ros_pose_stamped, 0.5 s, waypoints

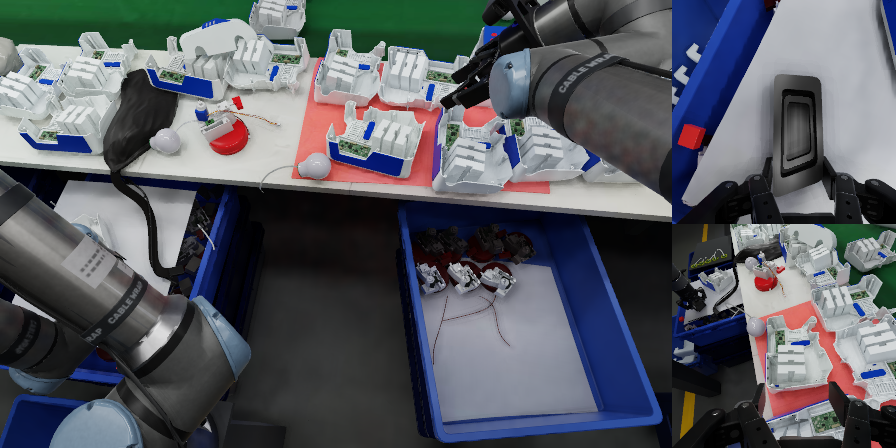R 613 -84 204, 6 65 -76, 96 -26 -14, 68. L 241 569 -135, -10 19 -98, 89 45 0, 52. Camera 75 -10 755, 43 14 -89, 15 -99 -8
right_pose: {position: {x: 0.6130, y: -0.0837, z: 0.2036}, orientation: {x: -0.759, y: -0.550, z: -0.231, w: 0.261}}
right_gripper: {position: 0.0678}
left_pose: {position: {x: 0.2414, y: 0.5689, z: -0.1346}, orientation: {x: -0.523, y: -0.845, z: -0.056, w: 0.092}}
left_gripper: {position: 0.0516}

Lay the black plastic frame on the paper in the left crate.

right_pose: {position: {x: 0.6130, y: -0.0839, z: 0.2036}, orientation: {x: -0.759, y: -0.550, z: -0.231, w: 0.261}}
right_gripper: {position: 0.0680}
left_pose: {position: {x: 0.2414, y: 0.5688, z: -0.1398}, orientation: {x: -0.523, y: -0.845, z: -0.057, w: 0.093}}
left_gripper: {position: 0.0117}
